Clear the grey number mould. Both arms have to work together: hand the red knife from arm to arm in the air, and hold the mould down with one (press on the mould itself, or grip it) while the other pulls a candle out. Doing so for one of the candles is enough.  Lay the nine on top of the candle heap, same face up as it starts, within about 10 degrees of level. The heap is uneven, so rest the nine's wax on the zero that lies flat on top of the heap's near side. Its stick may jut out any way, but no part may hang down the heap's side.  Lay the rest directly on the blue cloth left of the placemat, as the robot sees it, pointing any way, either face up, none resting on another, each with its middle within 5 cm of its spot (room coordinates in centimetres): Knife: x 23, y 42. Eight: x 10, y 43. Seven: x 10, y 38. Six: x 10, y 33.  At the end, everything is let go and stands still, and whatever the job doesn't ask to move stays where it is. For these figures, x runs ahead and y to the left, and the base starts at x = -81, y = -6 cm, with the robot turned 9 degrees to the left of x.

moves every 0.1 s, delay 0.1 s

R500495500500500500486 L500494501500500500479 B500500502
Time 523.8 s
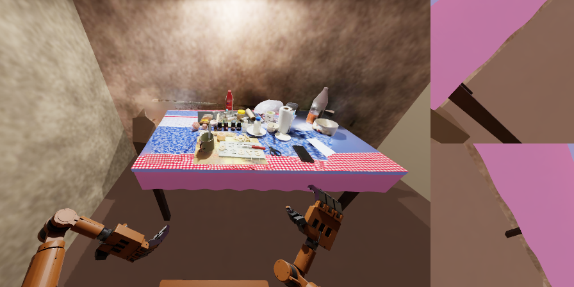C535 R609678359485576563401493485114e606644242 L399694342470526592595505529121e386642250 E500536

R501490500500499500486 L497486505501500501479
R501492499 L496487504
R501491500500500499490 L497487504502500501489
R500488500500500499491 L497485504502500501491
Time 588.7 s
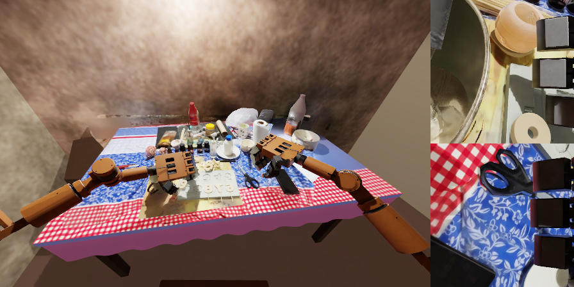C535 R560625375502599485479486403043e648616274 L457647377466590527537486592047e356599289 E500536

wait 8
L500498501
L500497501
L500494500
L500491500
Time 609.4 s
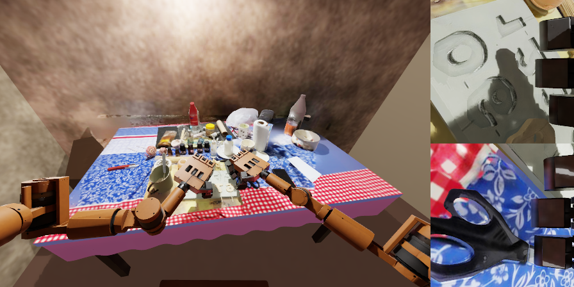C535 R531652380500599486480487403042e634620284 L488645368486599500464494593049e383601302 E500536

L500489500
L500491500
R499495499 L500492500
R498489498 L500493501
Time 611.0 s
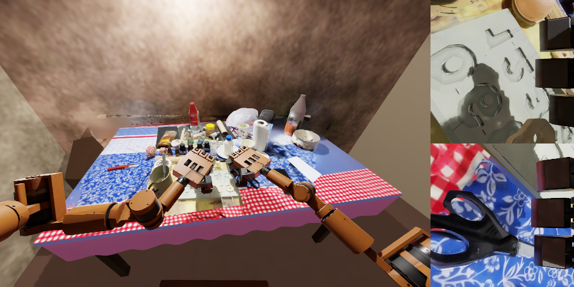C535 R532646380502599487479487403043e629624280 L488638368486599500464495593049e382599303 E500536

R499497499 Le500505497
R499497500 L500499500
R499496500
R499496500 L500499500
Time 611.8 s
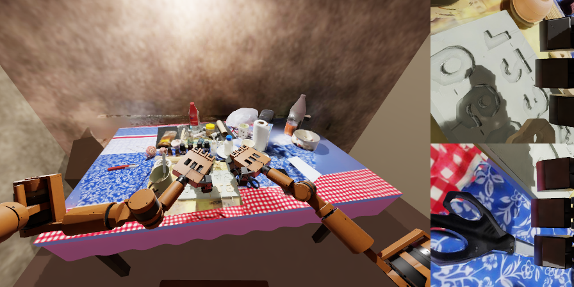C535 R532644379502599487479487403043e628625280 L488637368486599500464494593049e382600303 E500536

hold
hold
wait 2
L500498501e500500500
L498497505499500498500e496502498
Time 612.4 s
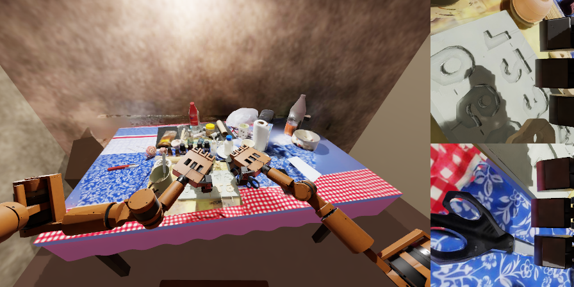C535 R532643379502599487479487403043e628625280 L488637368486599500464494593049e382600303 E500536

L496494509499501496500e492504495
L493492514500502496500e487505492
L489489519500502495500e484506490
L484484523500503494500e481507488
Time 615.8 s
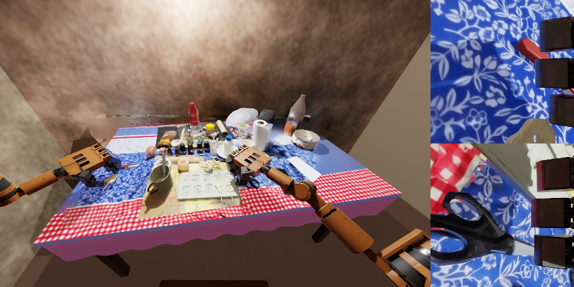C535 R531643379502599487479487403043e628625280 L359645381480598500478496597049e330595255 E500536

L497501498
hold
hold
hold
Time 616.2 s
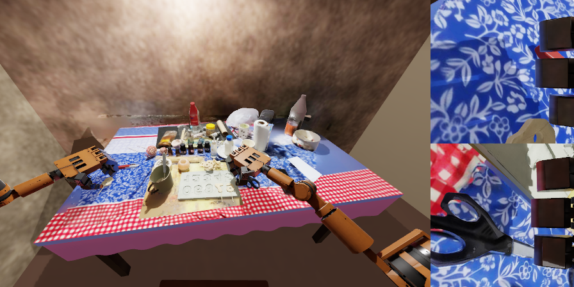C535 R531643379502599487479487403043e628625280 L355647379479598498478498597049e330594254 E500536

hold
L500505500501500499500
L499510500
L500510500
L500507500
L500505500
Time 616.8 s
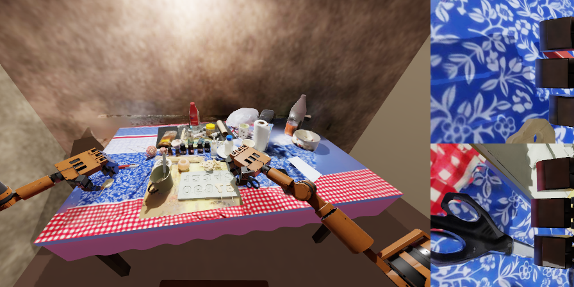C535 R531643379502599487479487403043e628625280 L354651378480598498478497597049e331597255 E500536

L500503500
L500501500500500500508
L500500500500500500508
hold
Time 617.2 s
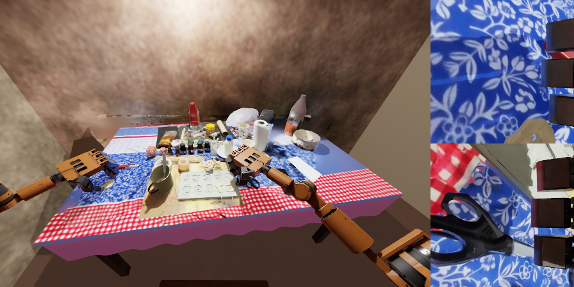C535 R531643379502599487479487403043e628625280 L354651378481598499478497597056e332597255 E500536

hold
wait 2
L501500500500500500511
L501500500500500499511
L501498500500499499509
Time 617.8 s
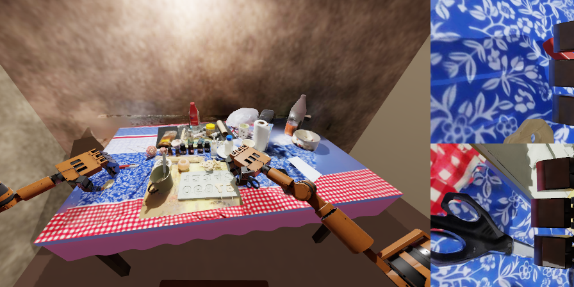C535 R531643379502599487479487403043e628625280 L354651379481598499478497597066e331597255 E500536

L500495500500499500507
L500491500500500500507
L500487500500500500509
L500491500
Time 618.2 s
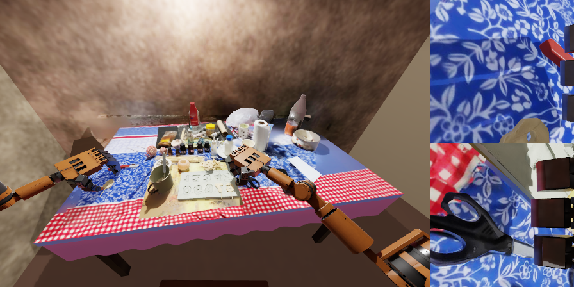C535 R531643379502599487479487403043e628625280 L355649378480598498477497597079e330596254 E500536

L500492500500500500512
L500487500500500499511
L500486500
L500486501
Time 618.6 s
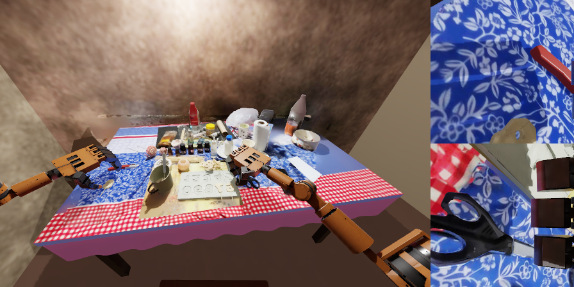C535 R531643379502599487479487403043e628625280 L355644378481598498477497597091e329593254 E500536

L500491500
L500497500
hold
hold
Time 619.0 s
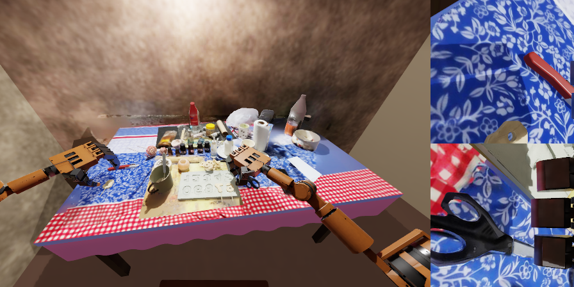C535 R531643379502599487479487403043e628625280 L354641379481598499477497597090e327591253 E500536

hold
R520488502499500500500e513494500
R563461504e541483496
R589439499e559474489
R572446493501500500500e548477488
R531476495e521489494
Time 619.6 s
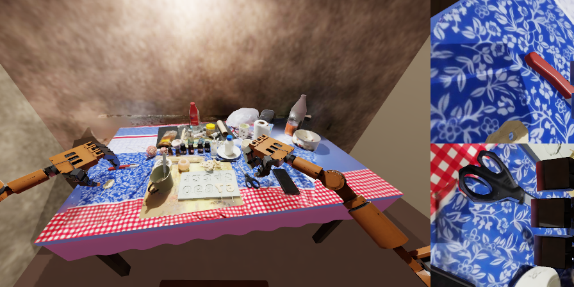C535 R553629380502599486480487403043e642619278 L354641379481598499477497597090e327591253 E500536

R506497498
hold
hold
hold
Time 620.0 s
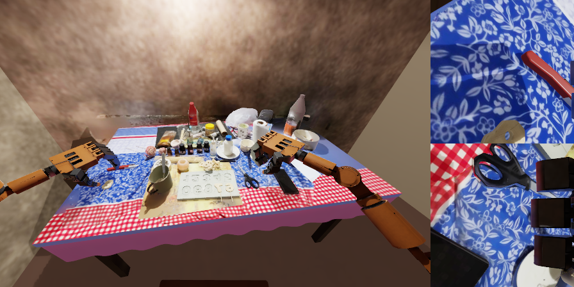C535 R561623378503599487480488403043e647616276 L354641379481598499477497597090e328591253 E500536

L501499502e500500501
L504498506501499499500e501502502
L509495512502497498500e503505503
L515492518503496497500e505507505
L519489522504495496500e507509507
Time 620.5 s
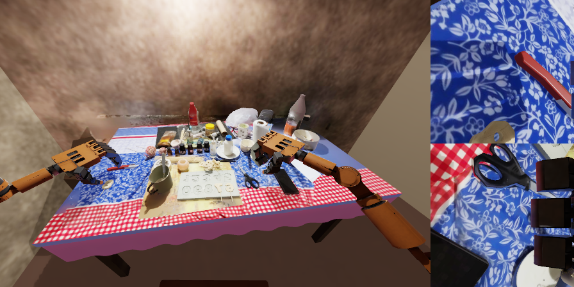C535 R561623378503599487480488403043e647616276 L356640381483598499475496597091e328592254 E500536

L524486526505493495500e508510509
L529483529505493495500e510511512
L534480531505493494500e512511516
L539476531505492493500e514511519
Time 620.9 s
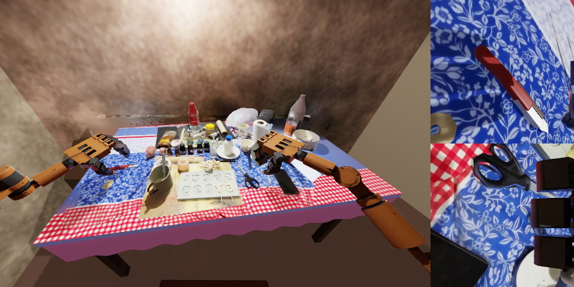C535 R561623378503599487480488403043e647616276 L368634394490599505464491593091e333596259 E500536

L545472530504493492500e516511521
L549470528503493493500e518510525
L554468525502493493500e520507527
L559464521501494493500e521504529
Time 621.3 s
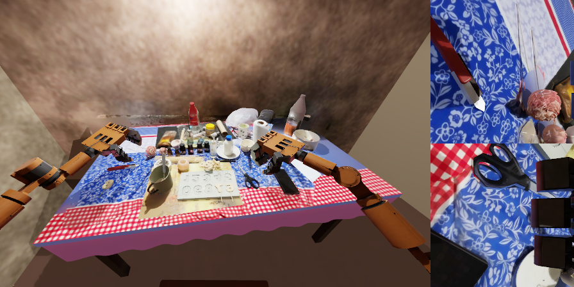C535 R561623378503599487480488403043e647616276 L388622406499600510453491588091e340600269 E500536

L561464515500496494500e522501531
L565462509500497495500e524500531
L568462501499498494500e525496532
L567462495499499497500e525492532
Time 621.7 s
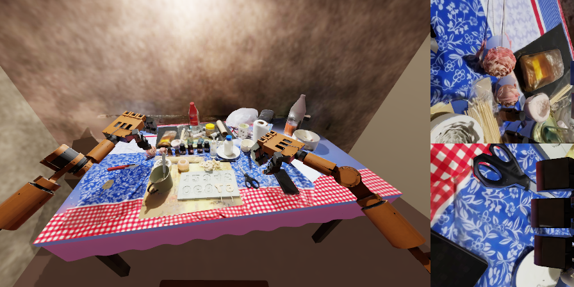C535 R561623378503599487480488403043e647616276 L414608412507599509447496585090e349601282 E500536

L564464489498500499500e525489531
L562466482497500500500e526487531
L560469476498501502500e526484529
L554473472498502503500e524482526
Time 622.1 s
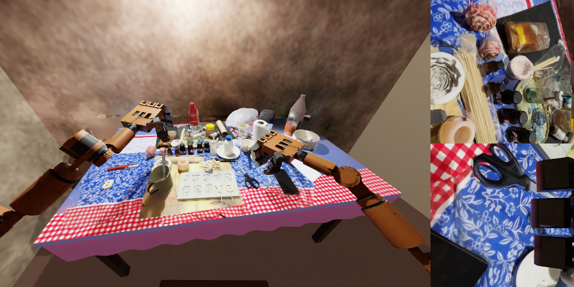C535 R561623378503599487480488403043e647616276 L438595407507599507447498585090e359597293 E500536

L548476469498502504500e523481524
L542480467498502505500e523481522
L536483467498502506500e521481519
L529487469499502506500e519481516
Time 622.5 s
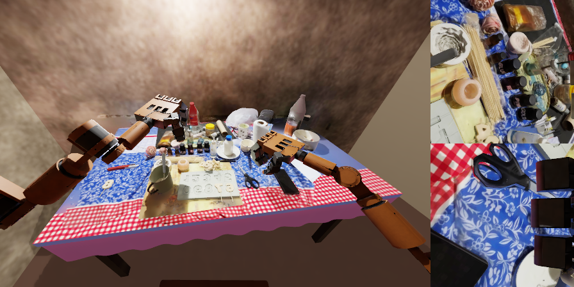C535 R561623378503599487480488403043e647616276 L459585394501600503449498586090e368590304 E500536

L523490472499502506500e516483513
L517492476499501506500e514485511
L513495480500501505500e512488508
L509497486500501504500e508491505
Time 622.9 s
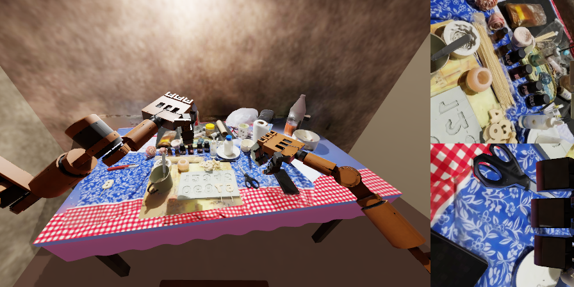C535 R561623378503599487480488403043e647616276 L470580381491600501452495587090e376582310 E500536

L505498492e504494503
L502499497e501498501
hold
hold
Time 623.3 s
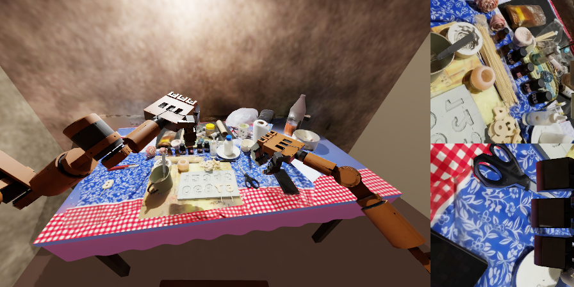C535 R561623378503599487480488403043e647616276 L472580378488599501453493588090e378580311 E500536

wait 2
L502505501e502503500
L508519504499498499500e508510499
L515538506497497499500e517517499
L522554505496496500500e524525497
L528563502497496500500e530530494
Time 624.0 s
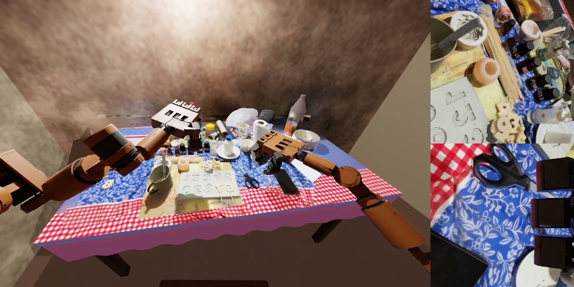C535 R561623378503599487480488403043e647616276 L477591380490599498450496586090e383585310 E500536

L535569496498498501500e533533491
L538569489500499502500e535533487
L541564482503500502500e536532484
L542556476504503502500e534529482
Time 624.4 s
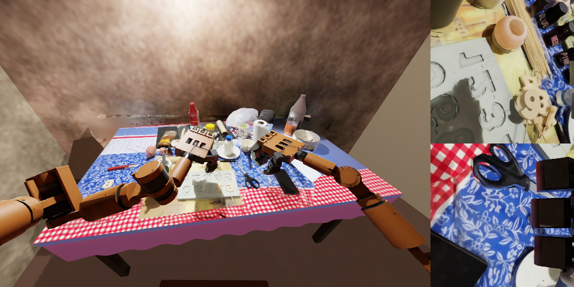C535 R561623378503599487480488403043e647616276 L492620377489599496447497585090e397598306 E500536

L541544473505505502500e530525482
L537534473506505501500e526520483
L529522478505504500500e520514487
L518511486503503500500e512508492
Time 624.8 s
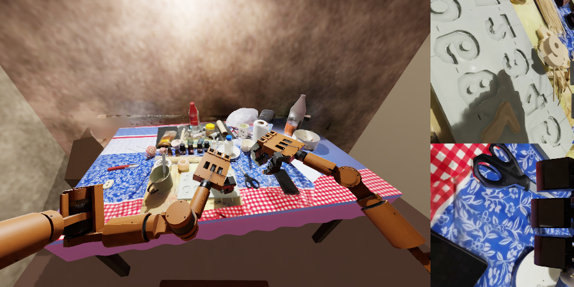C535 R561623378503599487480488403043e647616276 L508637366487599504452490587090e408608299 E500536

L507504495e505503497
hold
hold
hold
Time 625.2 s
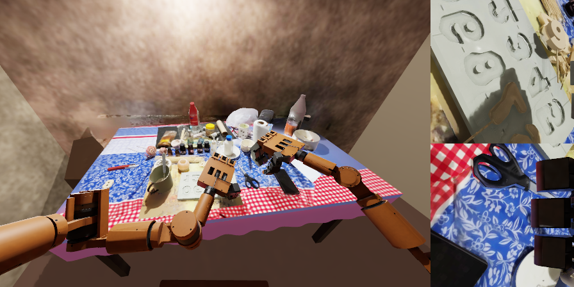C535 R561623378503599487480488403043e647616276 L511639364487599506454488588090e411610298 E500536

hold
L497502499
L494505499
L493506499
L494506499
L495504499
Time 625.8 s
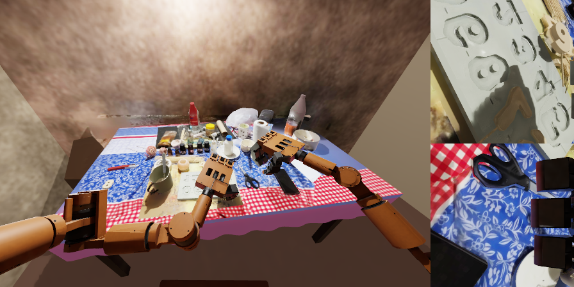C535 R561623378503599487480488403043e647616276 L509641364487599507454488588090e409610297 E500536

L496504499
L497505500
L497505500
L498504499
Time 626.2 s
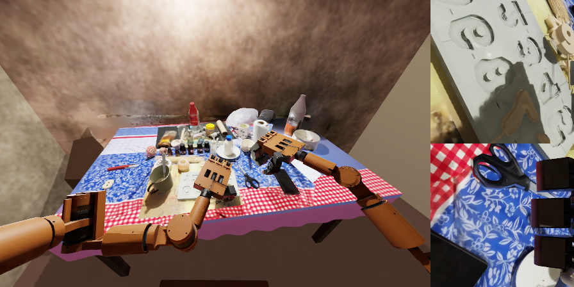C535 R561623378503599487480488403043e647616276 L508642363488599507454488588090e408611297 E500536

L498504500
L498503500
L498503500
L499503500
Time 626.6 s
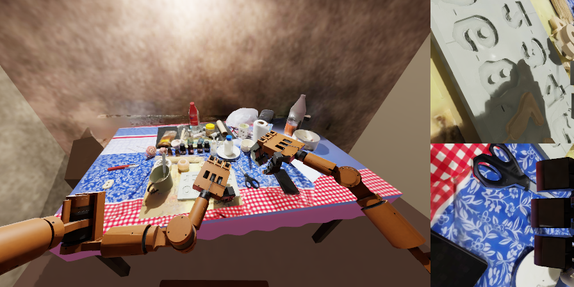C535 R561623378503599487480488403043e647616276 L507644363488599507454488588090e407611296 E500536

L500503500
L500503500
L500503500
L499503500
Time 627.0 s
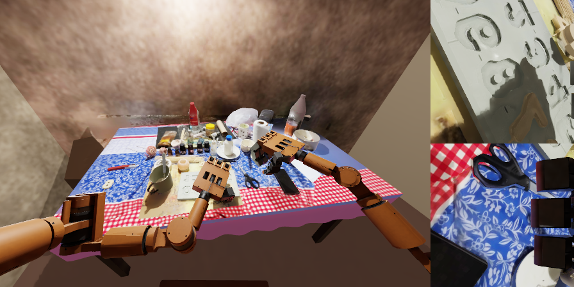C535 R561623378503599487480488403043e647616276 L506645363487599506454488588090e407612296 E500536

hold
L500501500
L500502500
L500503499
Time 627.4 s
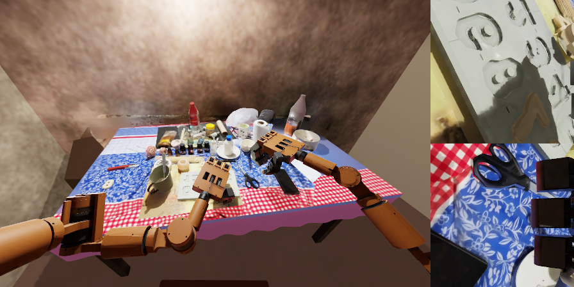C535 R561623378503599487480488403043e647616276 L506646363487599507454488588090e407612296 E500536

L500503499
L500502500
L500502500
hold
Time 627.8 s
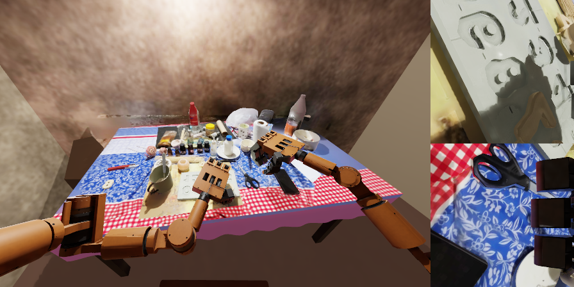C535 R561623378503599487480488403043e647616276 L506647363487599507454488588090e407612296 E500536

L500502500
hold
hold
hold
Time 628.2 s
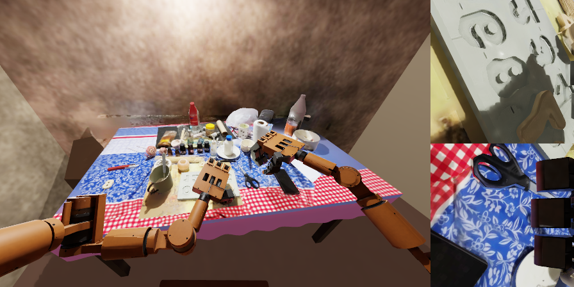C535 R561623378503599487480488403043e647616276 L506648363487599507454488588090e407613295 E500536

hold
hold
L501501500
hold
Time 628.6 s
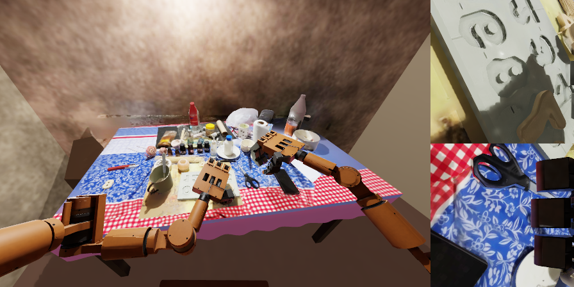C535 R561623378503599487480488403043e647616276 L506648363487599506454488588090e407613295 E500536

L502500500
L504500501
L505500501
L505500500
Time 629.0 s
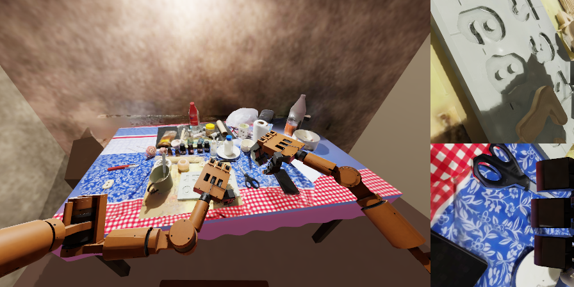C535 R561623378503599487480488403043e647616276 L507648363487599507454488588090e408613295 E500536

L505500500
L505500501
L502499501
L500498501
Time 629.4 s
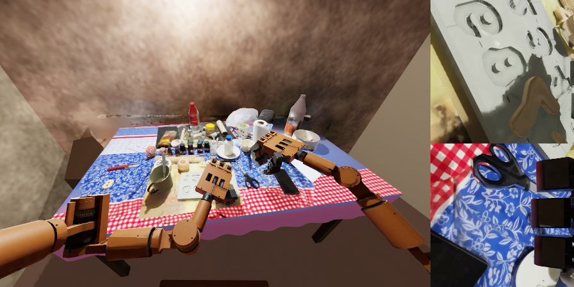C535 R561623378503599487480488403043e647616276 L509648364487599507454488588090e410613295 E500536

L499498501
L499498500
L500493500
L500488500
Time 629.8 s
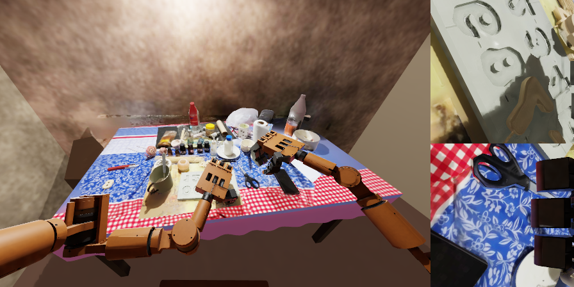C535 R561623378503599487480488403043e647616276 L509647363487599506454488588090e409612295 E500536

L500486500
L500486501
L501493501
hold
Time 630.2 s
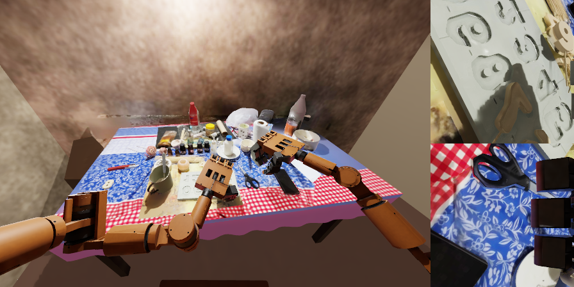C535 R561623378503599487480488403043e647616276 L509642363487599507454488588090e409611297 E500536

hold
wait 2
L495501502498497501492
L490502505496494501492
L489503506495493500493
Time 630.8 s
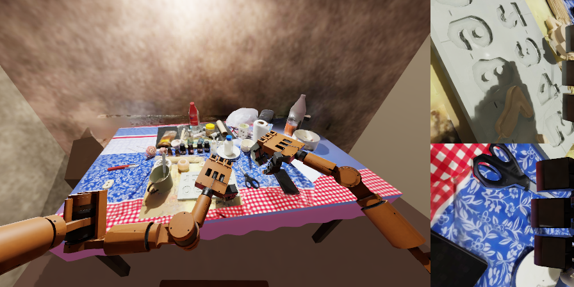C535 R561623378503599487480488403043e647616276 L508642364486599504452490587082e409610297 E500536

L489503506495493500491
L491507505497496500500
L492510504
L495510502
